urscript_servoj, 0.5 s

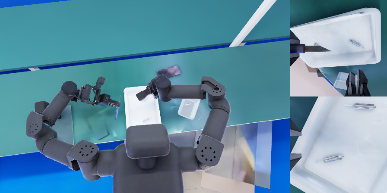R joints -81 -31 104 -108 -1 48 65, 409 -69 117, 0 0 -100, 86 51 0, 29. L joints -55 64 -64 -93 138 73 17, 329 171 190, -17 -72 -67, -10 -67 74, 15. Camera 23 1 1298, 30 -1 -95, -4 -100 -1
servoj([-1.4177, -0.5377, 1.8188, -1.8828, -0.0256, 0.8340, 1.1283]) # right
rq_move(185) # right
servoj([-0.9556, 1.1220, -1.1228, -1.6284, 2.4113, 1.2692, 0.2909]) # left
rq_move(219) # left

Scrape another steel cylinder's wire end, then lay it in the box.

servoj([-1.3699, -0.3657, 1.8102, -1.6773, 0.0346, 0.6991, 1.1550]) # right
rq_move(174) # right
rq_move(255) # left
